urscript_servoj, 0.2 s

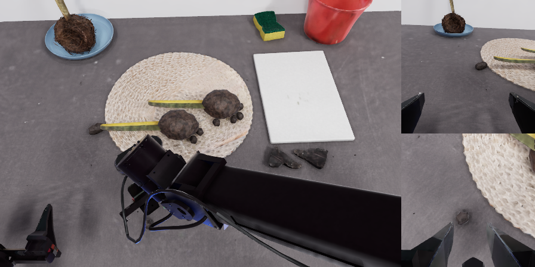R joints 55 114 80 -23 12 13, 308 78 59, 45 32 -84, 61 -79 3, 35. L joints -1 2 0 -11 2 -3, 235 294 113, 97 -5 -24, -4 -100 6, 92. Camera 75 -4 602, 53 -1 -84, -3 -100 0
servoj([0.9679, 1.9981, 1.3910, -0.3989, 0.2176, 0.2251]) # right
rq_move(159) # right
servoj([-0.0104, 0.0305, 0.0000, -0.1999, 0.0435, -0.0470]) # left
rq_move(1) # left

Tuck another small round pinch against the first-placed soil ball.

servoj([1.0074, 2.0482, 1.3944, -0.3584, 0.2828, 0.3653]) # right
rq_move(156) # right
